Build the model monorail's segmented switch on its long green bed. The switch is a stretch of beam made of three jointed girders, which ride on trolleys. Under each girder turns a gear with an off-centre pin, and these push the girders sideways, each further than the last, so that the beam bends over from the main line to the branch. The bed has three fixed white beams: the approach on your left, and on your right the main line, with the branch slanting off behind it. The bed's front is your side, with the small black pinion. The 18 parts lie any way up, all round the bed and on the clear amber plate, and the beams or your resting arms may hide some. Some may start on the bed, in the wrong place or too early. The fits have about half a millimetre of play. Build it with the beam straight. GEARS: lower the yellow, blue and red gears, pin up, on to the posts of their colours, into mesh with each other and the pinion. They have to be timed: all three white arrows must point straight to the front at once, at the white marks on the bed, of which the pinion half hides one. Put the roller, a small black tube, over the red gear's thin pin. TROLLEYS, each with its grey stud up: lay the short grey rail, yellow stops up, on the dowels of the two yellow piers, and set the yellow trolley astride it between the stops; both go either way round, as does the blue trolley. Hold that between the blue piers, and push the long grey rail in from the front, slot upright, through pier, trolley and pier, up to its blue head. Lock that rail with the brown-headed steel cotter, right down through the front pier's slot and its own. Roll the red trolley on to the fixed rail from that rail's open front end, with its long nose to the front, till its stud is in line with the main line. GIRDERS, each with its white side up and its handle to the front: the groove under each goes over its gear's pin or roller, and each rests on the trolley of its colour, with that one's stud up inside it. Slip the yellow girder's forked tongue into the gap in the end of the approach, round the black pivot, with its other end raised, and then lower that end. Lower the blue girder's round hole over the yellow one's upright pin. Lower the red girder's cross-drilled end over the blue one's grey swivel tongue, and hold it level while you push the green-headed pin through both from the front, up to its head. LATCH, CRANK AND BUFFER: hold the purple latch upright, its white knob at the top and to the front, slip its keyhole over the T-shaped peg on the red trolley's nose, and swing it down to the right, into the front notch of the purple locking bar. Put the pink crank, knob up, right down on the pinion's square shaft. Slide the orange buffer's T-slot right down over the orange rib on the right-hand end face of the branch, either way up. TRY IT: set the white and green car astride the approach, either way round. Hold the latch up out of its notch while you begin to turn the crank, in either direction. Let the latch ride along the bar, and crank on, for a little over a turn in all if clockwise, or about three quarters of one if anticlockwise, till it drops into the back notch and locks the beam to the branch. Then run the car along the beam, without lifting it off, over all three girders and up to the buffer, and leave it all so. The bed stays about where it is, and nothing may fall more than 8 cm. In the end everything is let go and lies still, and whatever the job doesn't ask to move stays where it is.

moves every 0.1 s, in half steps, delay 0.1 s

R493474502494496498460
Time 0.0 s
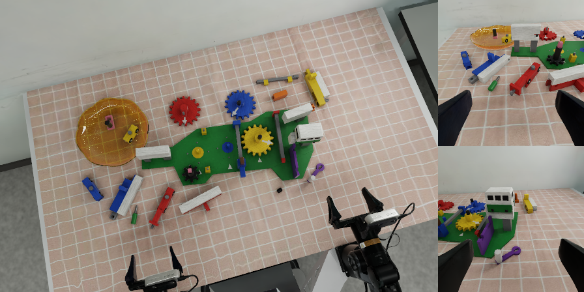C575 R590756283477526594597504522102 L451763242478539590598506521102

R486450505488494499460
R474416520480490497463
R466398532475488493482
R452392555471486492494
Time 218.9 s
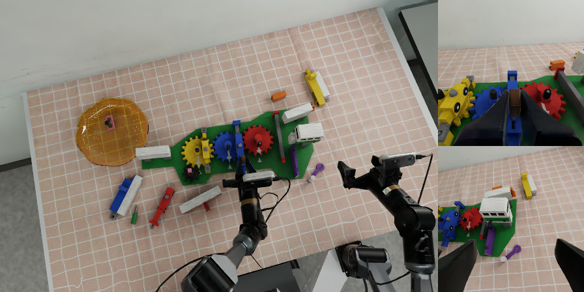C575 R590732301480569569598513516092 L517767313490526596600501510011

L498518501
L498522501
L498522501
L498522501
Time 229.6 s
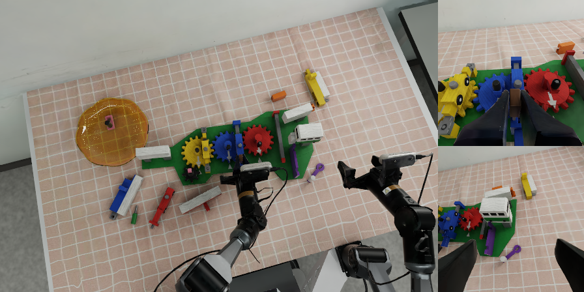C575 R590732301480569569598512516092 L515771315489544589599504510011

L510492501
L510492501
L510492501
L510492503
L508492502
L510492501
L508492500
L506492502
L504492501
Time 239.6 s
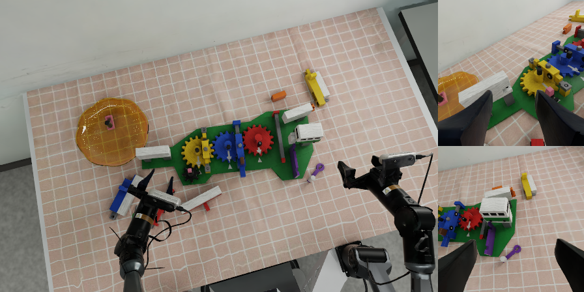C575 R590732301480569569598512516092 L455759295526542587590522463051

L458584387457500507500
L469580400460498504500
L488576428466496495500
L500572448470494488500
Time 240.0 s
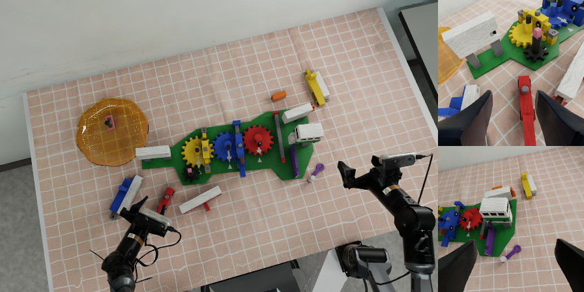C575 R590732301480569569598512516092 L449772277526563574589515456051

L506562464477494485500
L505554472481494487500
L501534482488494492500
L498518491492496498500
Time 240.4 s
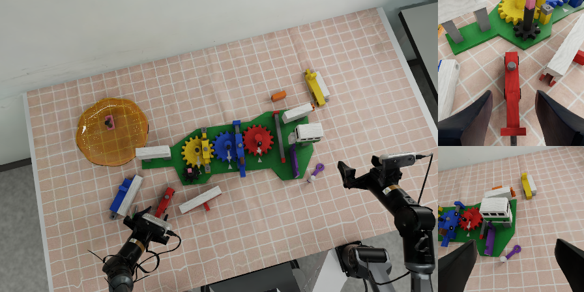C575 R590732301480569569598512516092 L451782271530569565590502456051

L495510495
L495508497
L495508497
L495506497
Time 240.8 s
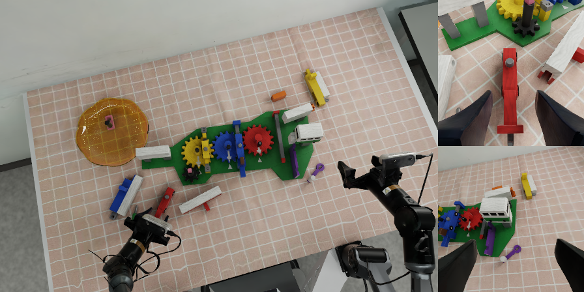C575 R590732301480569569598512516092 L451782271530570565590501457051

L496506499
L498504499
hold
hold
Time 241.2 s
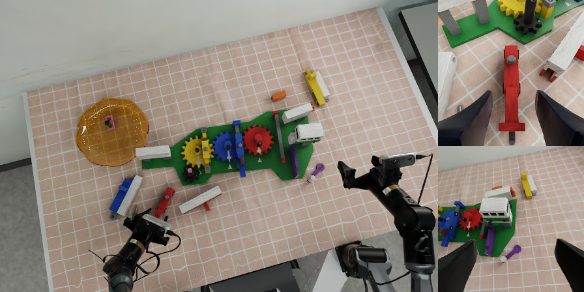C575 R590732301480569569598512516092 L450783270529571564590502457051

hold
L503510513
L506522524
L510528532
L509524536
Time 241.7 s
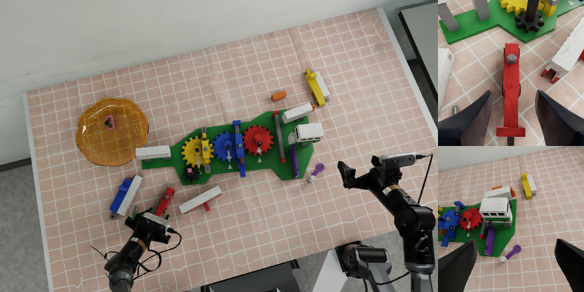C575 R590732301480569569598512516092 L451786272530571564591499459051

L508516533505502503500
L505510528505502503500
L502506523505504503500
L501502519505504503500
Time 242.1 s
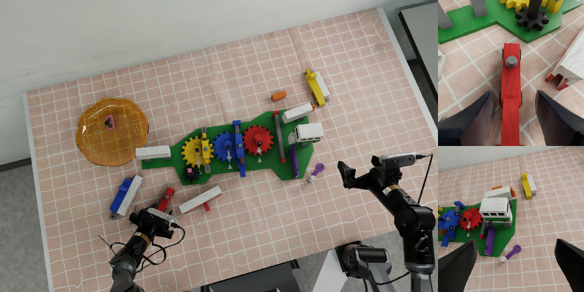C575 R590732301480569569598512516092 L452790275529571564591499459051

L502498515505504503500
L503494513505504503500
L501492511503504503500
L501494511503504503500
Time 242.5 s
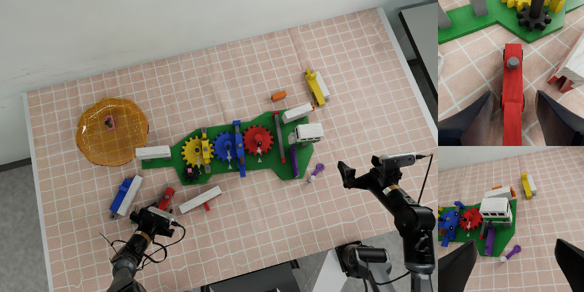C575 R590732301480569569598512516092 L452791276529571564591499459051

L501494511503504503500
L502494509503504503500
L500494506503504503460
L501496504501502502460
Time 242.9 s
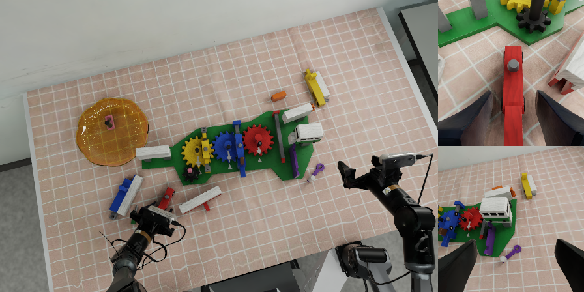C575 R590732301480569569598512516092 L452790277529571564591500459043

L501498502502502501464
L499498502502502501475
L499498502502502501475
L500498500500500500475
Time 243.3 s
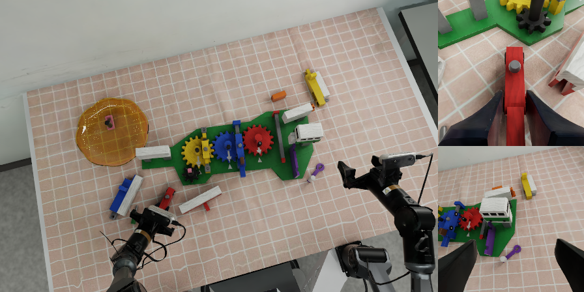C575 R590732301480569569598512516092 L452790277529571564591501458026

hold
hold
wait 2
L498480499
L498462499
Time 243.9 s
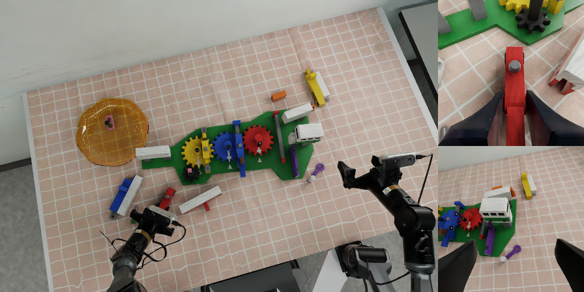C575 R590732301480569569598512516092 L453790277529571564591501458026

L489426511509498506490
L481400524518498511490
L479376548529496516490
L478366565534494520490
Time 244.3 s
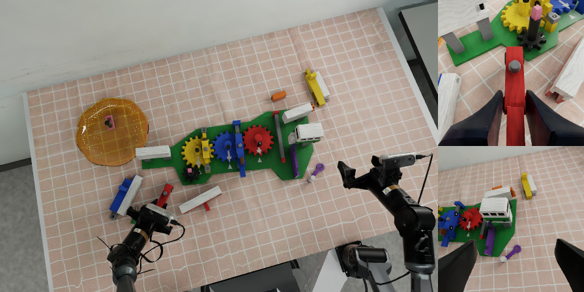C575 R590732301480569569598512516092 L451778280527568568590507457026

L495372588532488513490
L512382603528484503490
L539406616519478491490
L558424623513472481490
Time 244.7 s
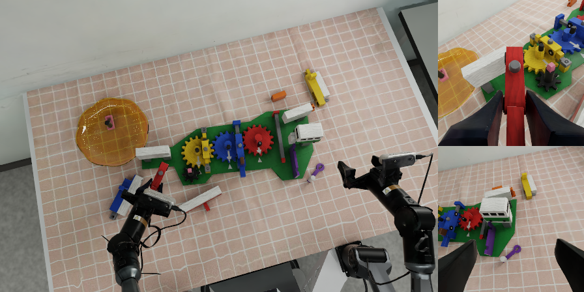C575 R590732301480569569598512516092 L452758295520557580591520463026

L581462621502468478490
L594490612493464479490
L606514589486460492490
L616526571481458503490
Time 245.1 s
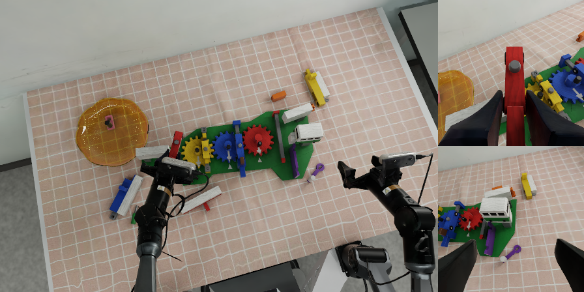C575 R590732301480569569598512516092 L467751315512553584597513478026

L626528538482462505490
L634524518486468505490
L638520494490476499490
L641518478491480494490
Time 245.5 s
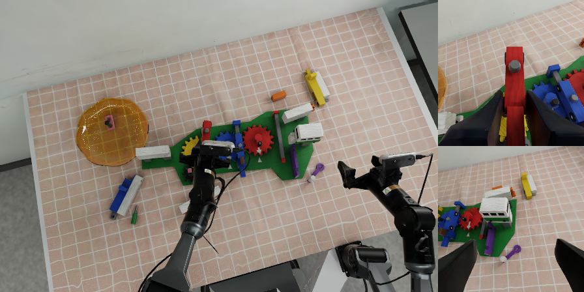C575 R590732301480569569598512516092 L494756322496562579599514494026

L641520461491482489490
L637520452491484489490
L633520439491484489490
L629522429491486489490
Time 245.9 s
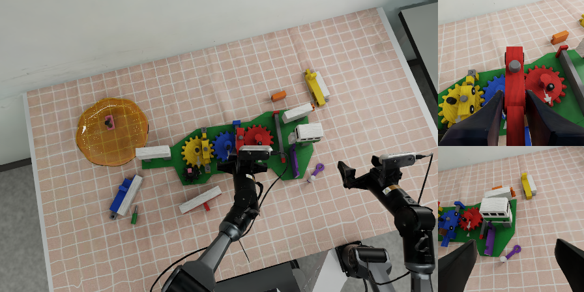C575 R590732301480569569598512516092 L517760316496565576600507499026

L622526417490486491490
L618530410489488493490
L606540408491488495490
L595548410490488497490
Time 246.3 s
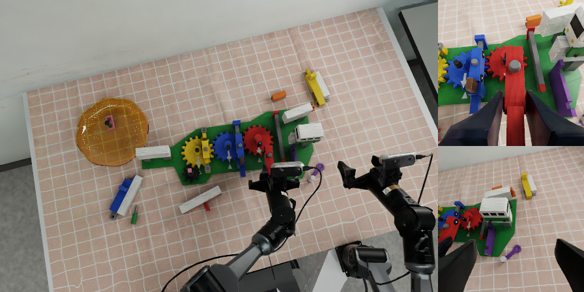C575 R590732301480569569598512516092 L540764302496570572600502504026

L574562425494490498490
L559572441496490499490
L532572475500490500490
L514568504501492502490
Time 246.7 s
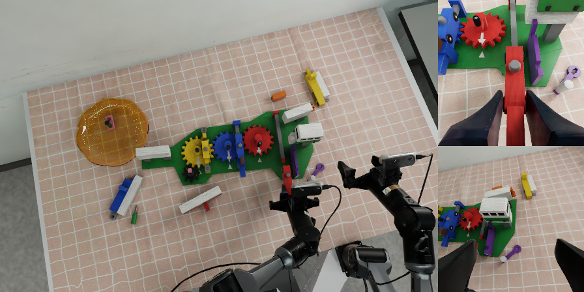C575 R590732301480569569598512516092 L554776290495573568600500507026

L497538526503494503490
L494514538
L494496531
L494490523
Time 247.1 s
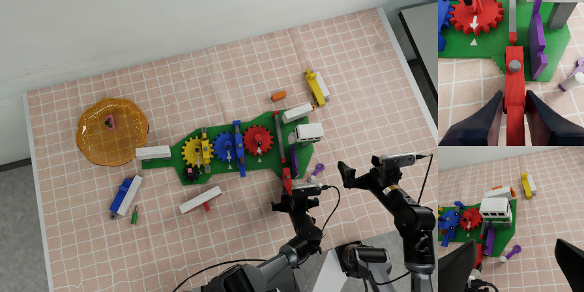C575 R590732301480569569598512516092 L555784292493573568599500510026

L494492513
L498494508
L497494505
L497494505
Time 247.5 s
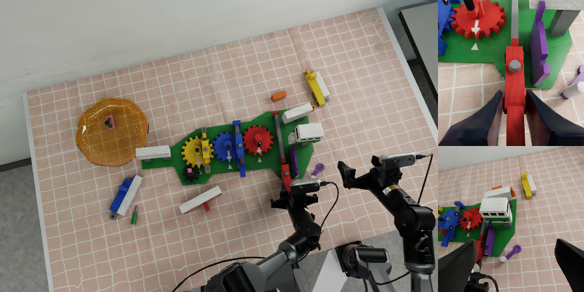C575 R590732301480569569598512516092 L554784294493573568599499511026

L497494505
L497496503
L497498503
L496498501
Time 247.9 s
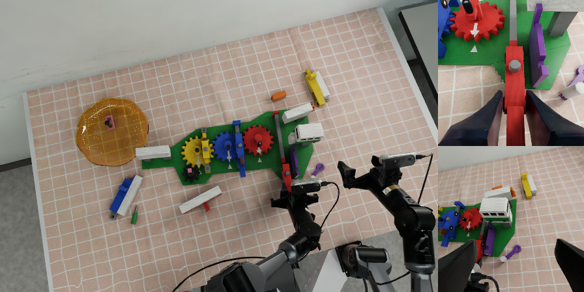C575 R590732301480569569598512516092 L555783294493572569599500510026

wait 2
L495500503
L494500507
L495500509
L497500512
L499500510
L502500509502500501490
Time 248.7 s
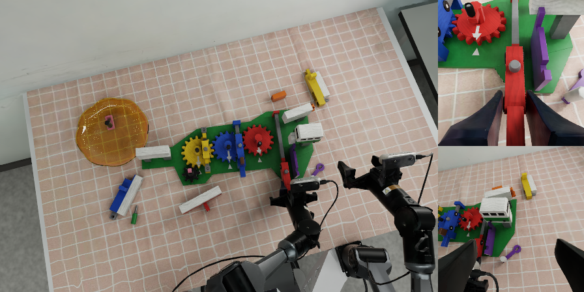C575 R590732301480569569598512516092 L554783296492572569599501511026

L502502509
L499502510
L500502506
L499500504
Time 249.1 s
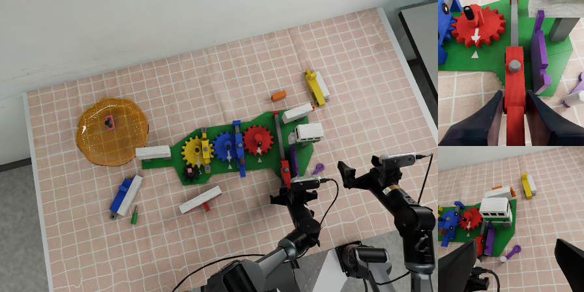C575 R590732301480569569598512516092 L554783297492571570599501511026

hold
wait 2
L500502506
L499502512
L498502516
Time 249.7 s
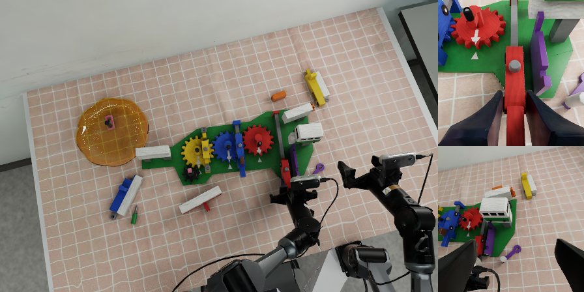C575 R590732301480569569598512516092 L554783297492571570599501510026

L497500518
L497500520
L497500518
L497500518
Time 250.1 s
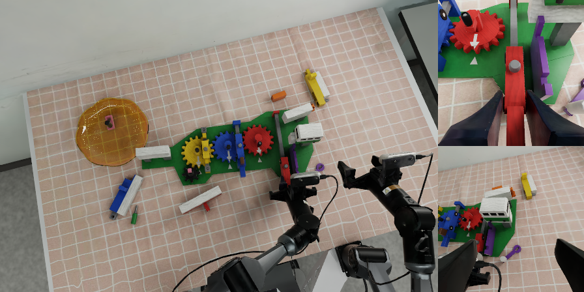C575 R590732301480569569598512516092 L554783300492571570599502510026

L497500520
L497500518
L497500518
L497500518
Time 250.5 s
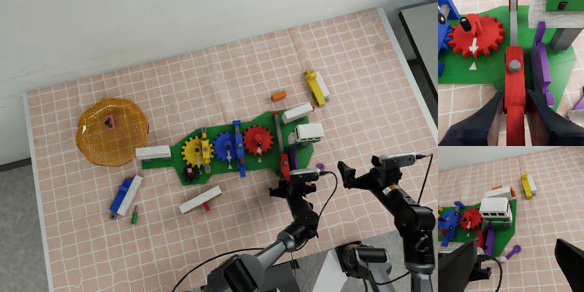C575 R590732301480569569598512516092 L553783303492571570599502510026

L497500518
L498500516
L498500514
L499500512
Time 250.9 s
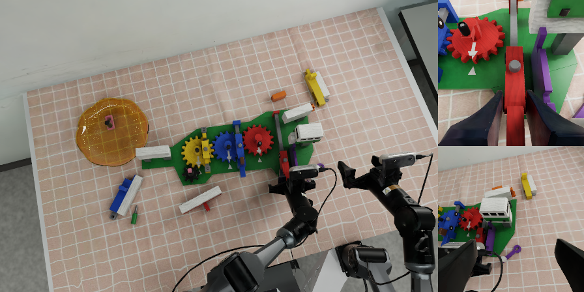C575 R590732301480569569598512516092 L553783305492571570599502510026

L499500512
L498500514
L497500518
L498500516
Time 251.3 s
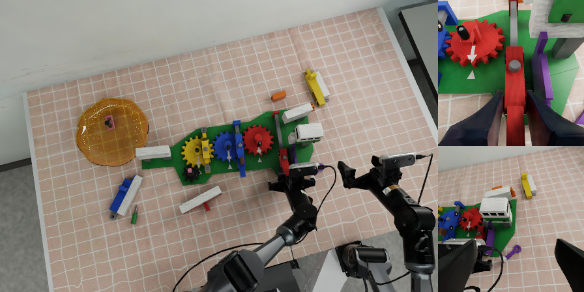C575 R590732301480569569598512516092 L553783307491571570599502510026

L498500516
L497500518
L497500518
L497500518
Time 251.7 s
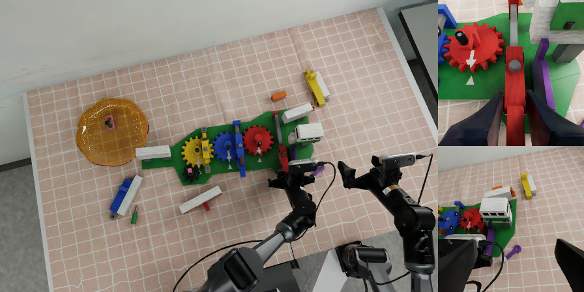C575 R590732301480569569598512516092 L553783310492571570599502510026

L497500518
L498500516
L498500516
L497500518
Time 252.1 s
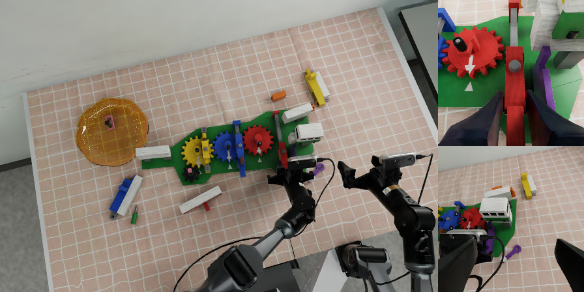C575 R590732301480569569598512516092 L552783313492571570599502510026

L498500516
L498500516
L498500516
L498498514
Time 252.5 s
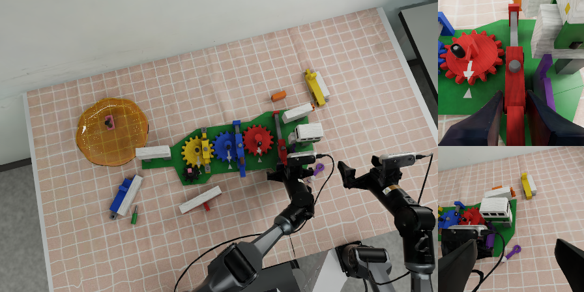C575 R590732301480569569598512516092 L552783315492571570599502510026

L498498516
L498500516
L500498515
L498498516
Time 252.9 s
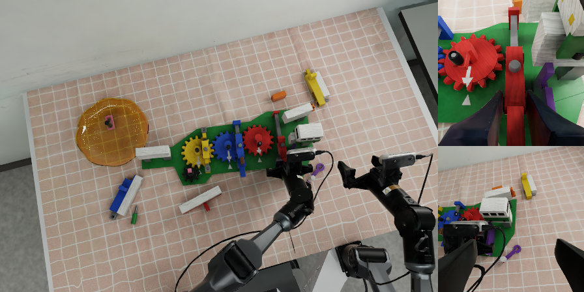C575 R590732301480569569598512516092 L552783318492571570599502510026

L498498516
L498498514
L499498510
L500498506
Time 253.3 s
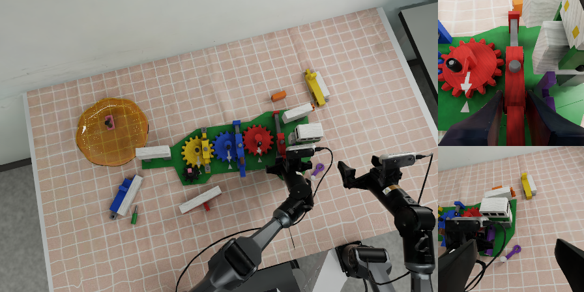C575 R590732301480569569598512516092 L551783320492571570599502510026

L499498504
hold
hold
hold
R523502521502508494500 L499498502499500498514
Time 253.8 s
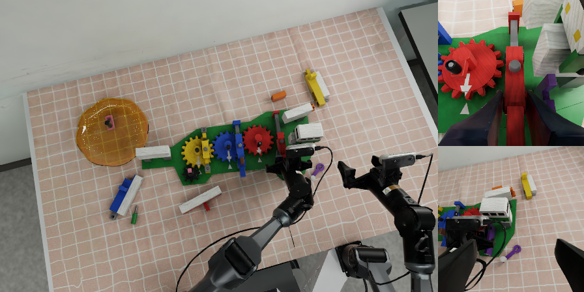C575 R590732301480569569598512516092 L551783321492571570599502510026

R545502541503516488500 L502500501501500498511
R576498572507526481500 L500500500501500498508
R596496596509534475500 L506500500
R609492617514536471500 L509478482
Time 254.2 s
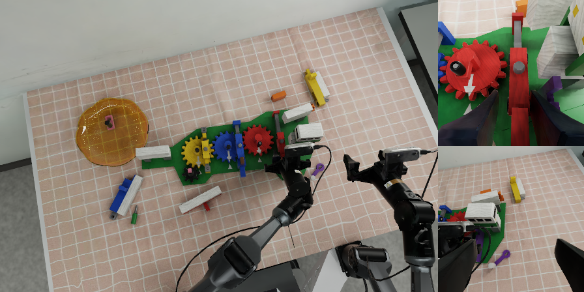C575 R597732308491569572600505508092 L550783321490571569599502511036

R613490628519532468500 L512456464502502501500
R603486642525522467500 L482434468498500501500
R590482651531514469500 L455422475495496503500
R556470660542498476500 L406428495488494505540
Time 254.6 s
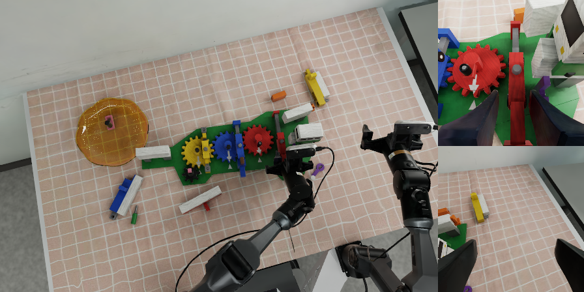C575 R616734332517561578598484491092 L550773318492571570599500510036

R525464666550484483500 L370440513484490506540
R489478665551468489500 L344448518482488505538
R465494660549456495500 L339452514481490503519
R448544631531448502500 L343452499481492501507
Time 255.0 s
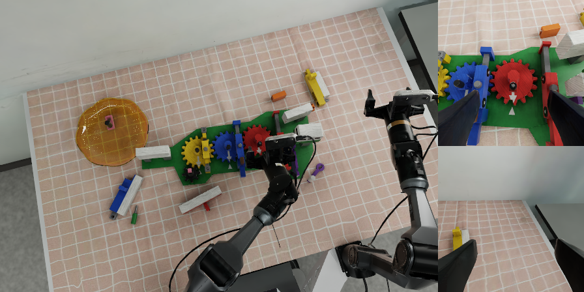C575 R617733360509537592597477499092 L526762321487577563598503517088

R439586604515444504500 L347452490484494500500
R439620571502448509500 L353452477486494498500
R441636550495452511500 L357452470487496494500
R444638530495456517500 L362454459489498493500
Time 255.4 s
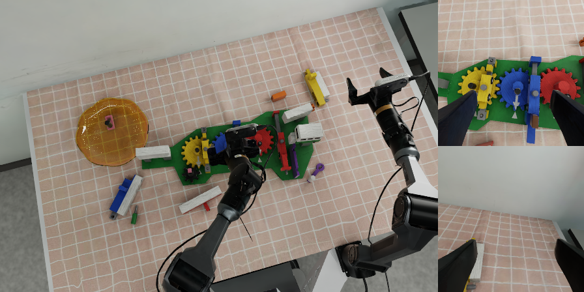C575 R608749373483533593595480525092 L503753320484581556598504522089

R446636516497460520500 L364456451491498494500
R453622504501466521500 L367458439494498492500
R460608495502470521500 L372460430496498491500
R467586491505476520500 L379462418500498492500
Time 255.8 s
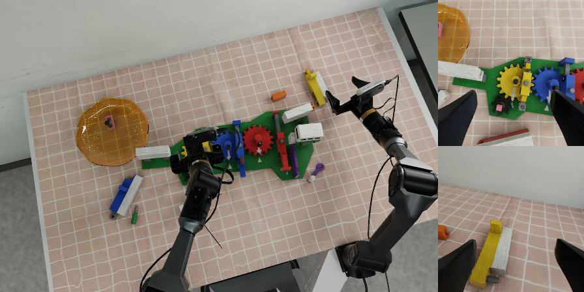C575 R598773375459534585588492546092 L478744311486584552597500526089

R474572489507480519500 L384462408502498492500
R482552489507486514500 L393466398506498491500
R488538491507488512500 L401470390508500492500
R497518495506494508500 L415476384512498493500
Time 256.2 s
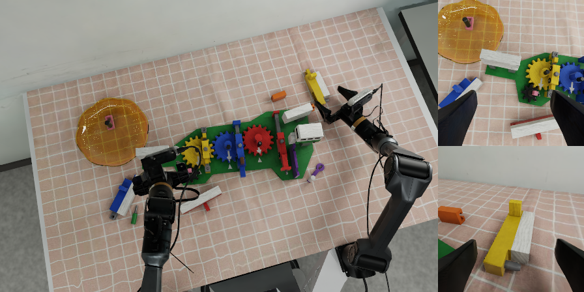C575 R593786372446528580583500556092 L457737295488584553596496529089

R504506499505498505500 L427482381516498496500
R508498502 L445488388519496499500
R507496504 L458494395520496501500
R507498504 L472500412517496505500
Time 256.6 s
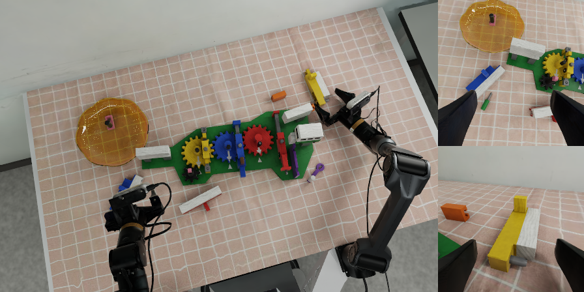C575 R592788371444525579582502558092 L443733272487578561594490532089

R507498504 L479502424517496505500
R508498502 L488504443515498506500
R506498502 L493506457515498506500
L498506477509500505500
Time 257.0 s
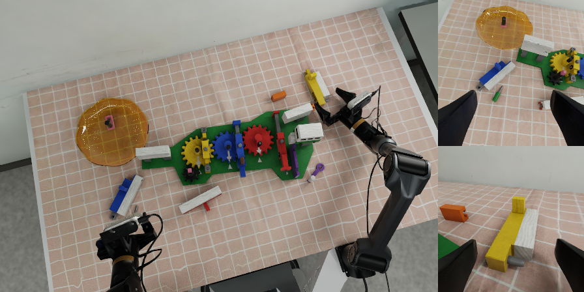C575 R592788371444525579582502557092 L440733261483573566594491534089

L500504492
hold
L501502502
L503502503
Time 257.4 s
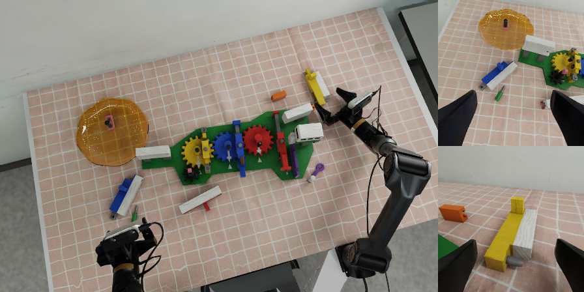C575 R593788371444524579582502557092 L439733259482571568594492534089

L503502503
L501502502
hold
hold
hold
